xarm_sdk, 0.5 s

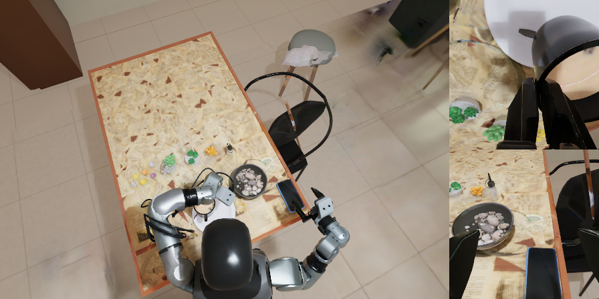R 243 -268 199, 86 42 -29, 42 -91 -7, 82. L 276 73 124, 0 14 -99, -87 48 7, 5. Camera 17 18 1082, 43 -1 -90, -3 -100 0
right.set_servo_cartesian([242.6, -268.4, 198.9, -166.6, -72.8, 11.9])
right.set_gripper_position(849)
left.set_servo_cartesian([276.0, 72.8, 123.8, 176.0, 7.2, -119.3])
left.set_gripper_position(54)

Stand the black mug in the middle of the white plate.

right.set_servo_cartesian([242.7, -268.3, 199.2, -166.6, -72.9, 11.9])
right.set_gripper_position(850)
left.set_servo_cartesian([268.8, 56.5, 126.6, 176.8, 7.3, -107.7])
left.set_gripper_position(0)
